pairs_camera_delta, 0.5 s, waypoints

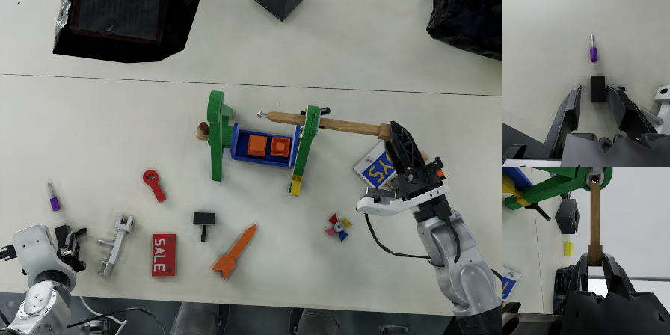R 201 -51 673, -37 -90 23, 0 -24 -97, 18. L -326 120 805, -22 -47 85, 95 -32 7, 36. Camera 834, 0 -24 -97

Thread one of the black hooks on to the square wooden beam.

R: position x=+0 y=+0 z=+0 rotation rx=+0.0 ry=+0.1 rz=-0.1 grip=-18 | L: position x=+0 y=-5 z=+9 rotation rx=+0.5 ry=+0.1 rz=+0.3 grip=+2
